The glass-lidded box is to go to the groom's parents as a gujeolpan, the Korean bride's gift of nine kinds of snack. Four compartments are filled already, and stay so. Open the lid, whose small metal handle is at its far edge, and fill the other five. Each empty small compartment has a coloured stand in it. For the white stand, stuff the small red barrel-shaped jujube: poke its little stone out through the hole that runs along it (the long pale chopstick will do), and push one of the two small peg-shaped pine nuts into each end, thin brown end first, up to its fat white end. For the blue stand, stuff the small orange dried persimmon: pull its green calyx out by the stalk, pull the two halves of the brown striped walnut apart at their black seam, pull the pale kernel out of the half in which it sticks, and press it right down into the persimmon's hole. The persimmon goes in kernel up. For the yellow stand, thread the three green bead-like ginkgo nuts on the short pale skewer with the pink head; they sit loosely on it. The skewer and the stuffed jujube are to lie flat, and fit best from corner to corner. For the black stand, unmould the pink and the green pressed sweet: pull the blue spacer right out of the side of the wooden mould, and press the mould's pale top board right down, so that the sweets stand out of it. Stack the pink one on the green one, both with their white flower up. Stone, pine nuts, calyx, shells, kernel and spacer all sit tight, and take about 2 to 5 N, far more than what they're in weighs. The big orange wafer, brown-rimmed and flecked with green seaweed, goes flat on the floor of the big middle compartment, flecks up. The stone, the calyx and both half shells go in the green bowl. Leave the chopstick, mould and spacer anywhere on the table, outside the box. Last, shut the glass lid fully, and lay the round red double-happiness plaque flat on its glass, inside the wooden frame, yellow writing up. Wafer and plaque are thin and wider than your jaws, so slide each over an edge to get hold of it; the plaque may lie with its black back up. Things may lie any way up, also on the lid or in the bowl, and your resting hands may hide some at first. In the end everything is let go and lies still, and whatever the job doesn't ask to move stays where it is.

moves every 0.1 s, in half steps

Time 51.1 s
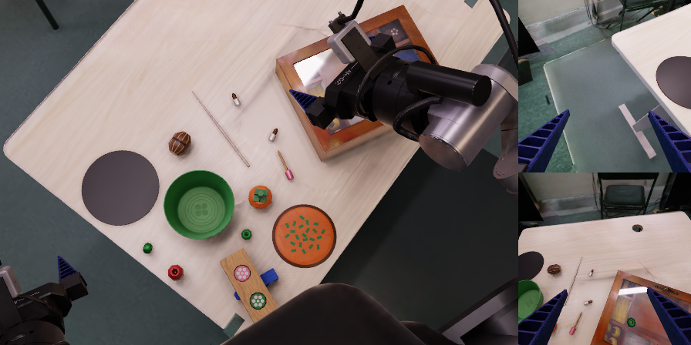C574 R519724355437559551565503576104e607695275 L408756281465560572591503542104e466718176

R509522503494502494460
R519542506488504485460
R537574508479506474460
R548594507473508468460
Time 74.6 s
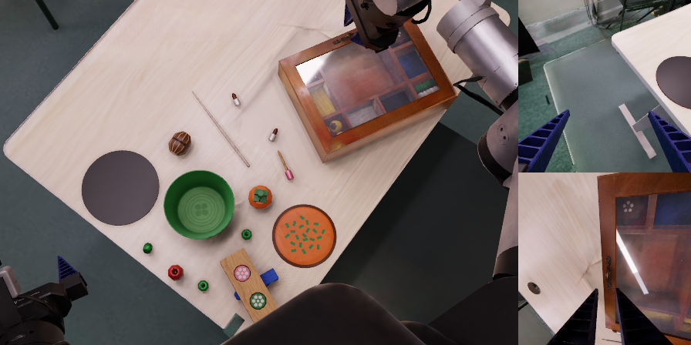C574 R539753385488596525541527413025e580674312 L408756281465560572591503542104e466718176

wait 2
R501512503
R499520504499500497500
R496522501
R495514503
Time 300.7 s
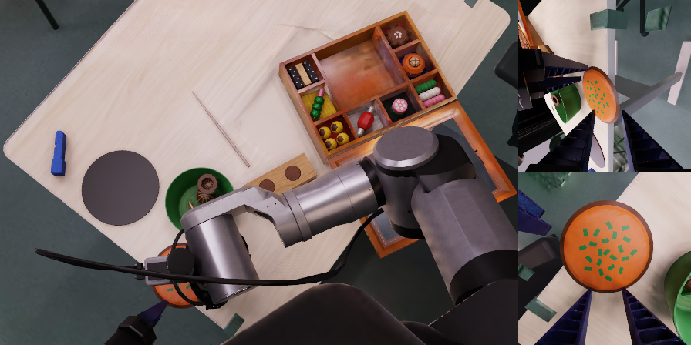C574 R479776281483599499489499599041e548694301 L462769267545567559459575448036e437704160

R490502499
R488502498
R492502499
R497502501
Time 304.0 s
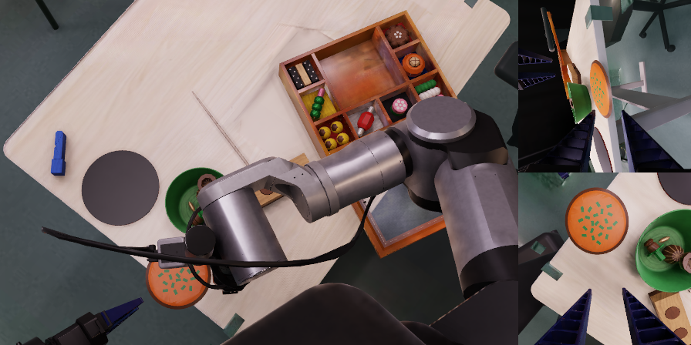C574 R487758286483599499489499599041e555686308 L452772269574544551464590476036e431707183

L522514516
L528518518
L523516514
L521514513
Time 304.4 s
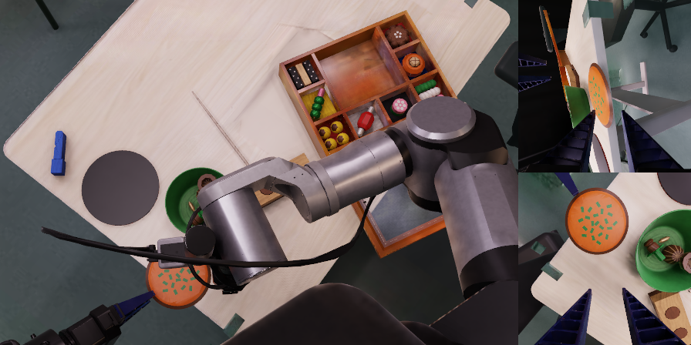C574 R487758286483599499489499599041e555686308 L457775272574543551464590476036e433709186

L521514513
L512510508500500500464
L504506501499500502464
L500502500497500501478
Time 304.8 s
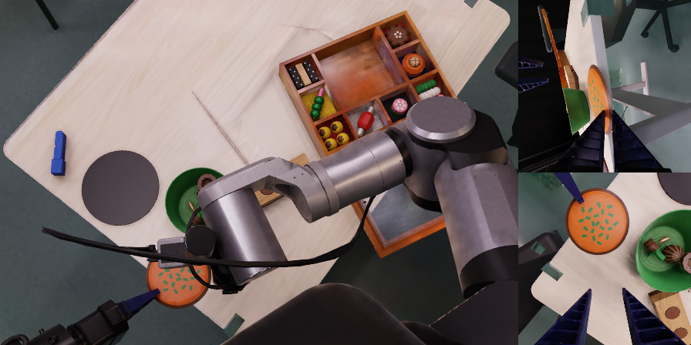C574 R487758286483599499489499599041e555686308 L459776274574543551464590476011e434709187

L501504498498500499490
L499506496499500502491
L499506496499500502491
L501492496
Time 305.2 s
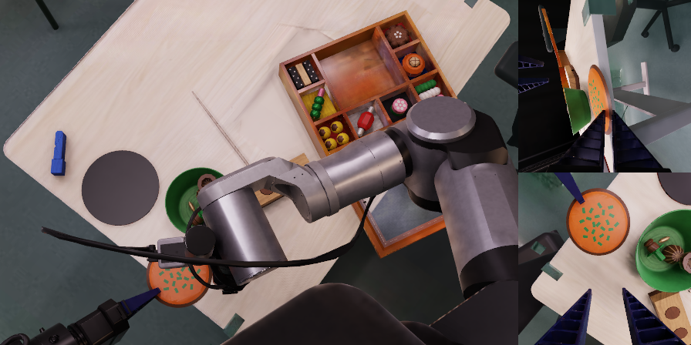C574 R487758286483599499489499599041e555686308 L459775274574544551464590476010e433709187

L501478496
L504464499
L505458504
L509452505502502501493
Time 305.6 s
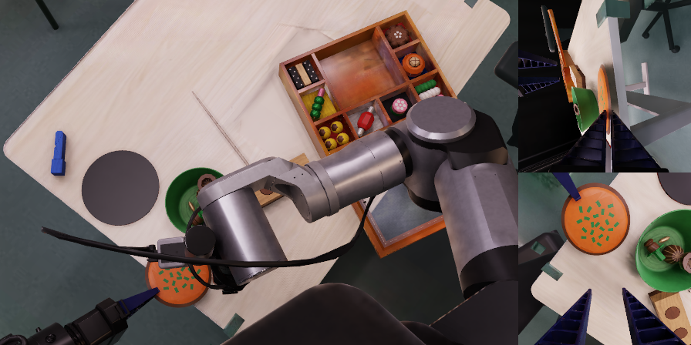C574 R487758286483599499489499599041e555686308 L459770274574544551464590475007e432708183

L509448505502502501494
L505446504503500499495
L501448503
L501468503
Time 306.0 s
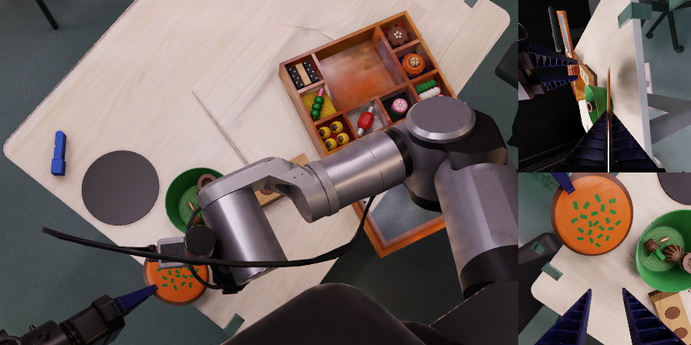C574 R487758286483599499489499599041e555686308 L460760274574544551464590475004e430706178

L503486503
L502496501
L502494501
L502496501
L501496503
L499496502
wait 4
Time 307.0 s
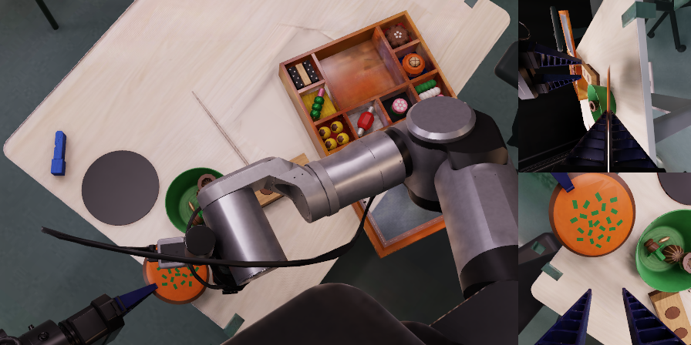C574 R487758286483599499489499599041e555685309 L460759274574544551464590476004e429705178

R509478497493492496489 L501496492510512508497
R518454496486484491489 L499492483518522514497
R525418500477472492494 L500490481529530522497
R533398496470466494500 L505488478535536526497
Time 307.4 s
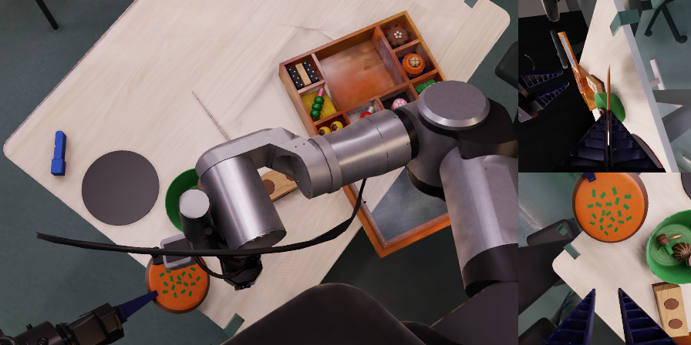C574 R491749283490598485476512596031e556681311 L461757272577544546453588494004e428705178

R529398501470468503500 L514488482537538527497
R528408497468470506500e538442525 L521486486538538525497
R515470494482486504500e525466514 L532486492539540523497
R498526493 L540488494539540523497
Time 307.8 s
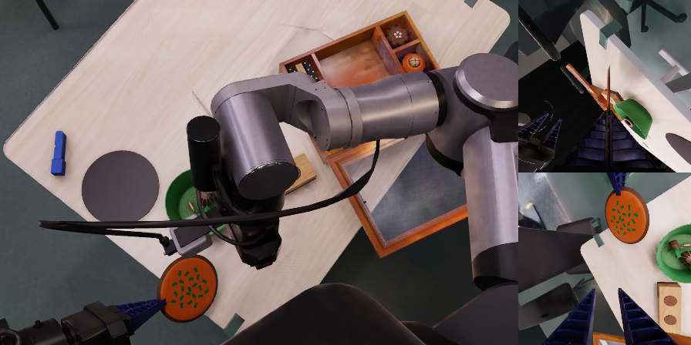C574 R496734282492593465458529586031e561671316 L466755268580548536440571537004e427704181

R502532488 L552486500541540522497
R502512494 L558486502541542522497
L566486509541542522497
L572486513542542520497
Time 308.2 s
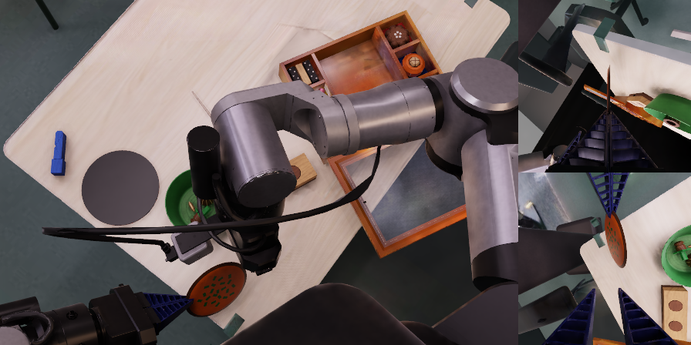C574 R496737281493593465458529586031e561672315 L477753269581552527447545572004e428705185

Re503486505 L568488516535536516497
Re503484505 L560490516528528511497
L535494509515516505497
L513496504504504501497
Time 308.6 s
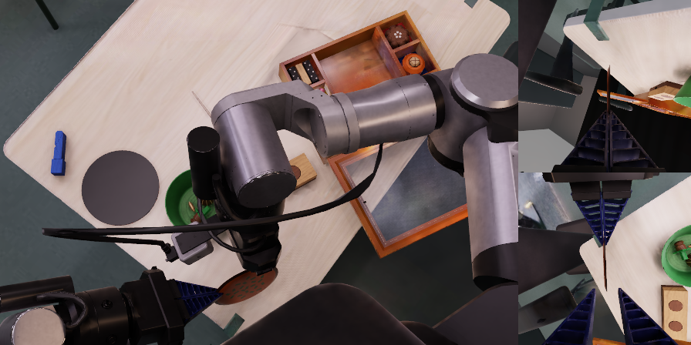C574 R496737281493593465458529586031e561671316 L486751271581554522458529586004e430707190

hold
hold
hold
hold
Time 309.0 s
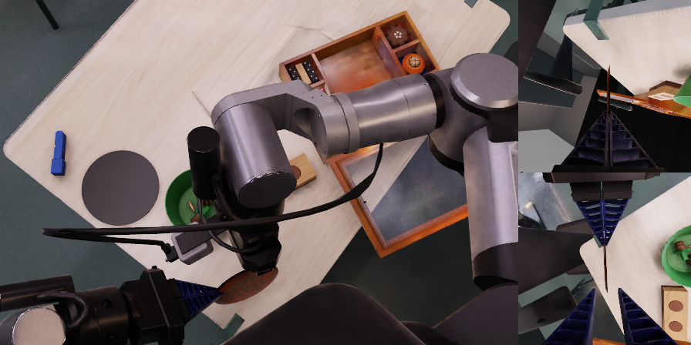C574 R496737281493593465458529586031e561671316 L486751271581554522457529586004e430707190

hold
hold
R502512494
R501524490500498500500
R501520490
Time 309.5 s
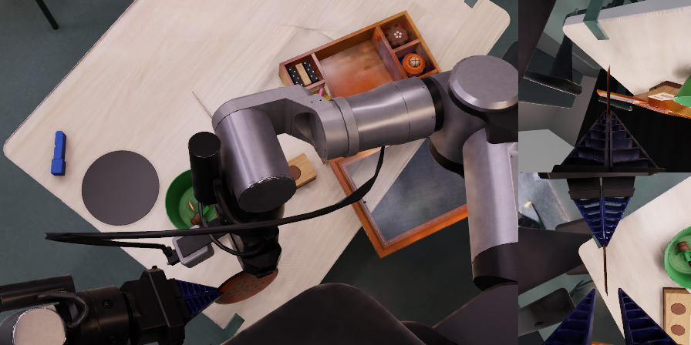C574 R496740280493593465457529586031e561672315 L487751272581554522457529586004e430707190

R499516491
R498518493
R501520492
R499512496
